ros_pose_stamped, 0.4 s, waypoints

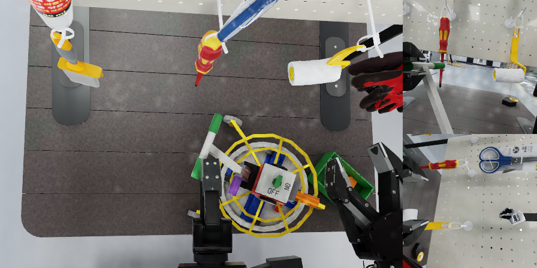R 474 -83 374, 94 32 -13, 32 -95 0, 56. L 466 80 243, 100 -1 -8, -8 -16 -98, 14. Camera 446 212 856, 12 -19 -98, -1 -98 19
right_pose: {position: {x: 0.4737, y: -0.0828, z: 0.3743}, orientation: {x: -0.743, y: -0.123, z: -0.649, w: 0.109}}
right_gripper: {position: 0.0563}
left_pose: {position: {x: 0.4664, y: 0.0802, z: 0.2428}, orientation: {x: -0.557, y: 0.479, z: -0.520, w: 0.436}}
left_gripper: {position: 0.0142}

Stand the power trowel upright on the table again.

right_pose: {position: {x: 0.4738, y: -0.0828, z: 0.3745}, orientation: {x: -0.743, y: -0.123, z: -0.649, w: 0.109}}
right_gripper: {position: 0.0559}
left_pose: {position: {x: 0.4580, y: 0.0641, z: 0.2469}, orientation: {x: -0.523, y: 0.489, z: -0.506, w: 0.482}}
left_gripper: {position: 0.0000}
